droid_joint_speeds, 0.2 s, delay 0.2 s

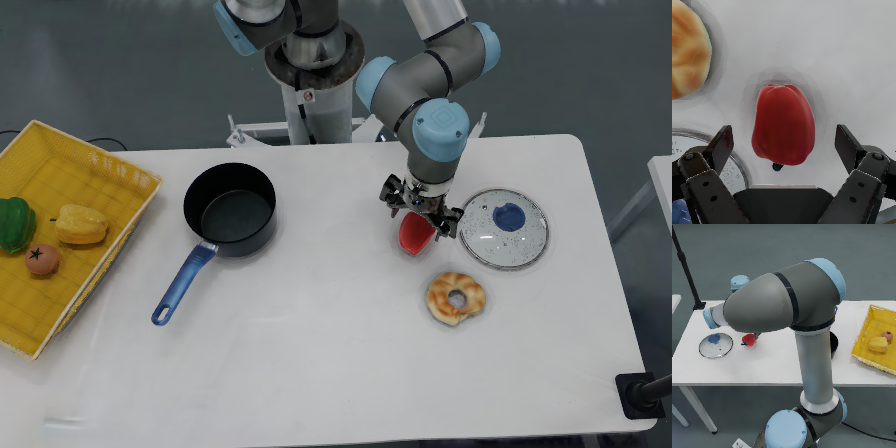R joints 154 -107 -111 -52 90 68, 353 421 66, 0 0 -100, -8 -100 0, 88. Camera 827 523 1000, -39 -22 -89, -48 88 -1

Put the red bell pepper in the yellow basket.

[0.00, -0.09, -0.06, 0.15, 0.00, 0.00, 0.00]
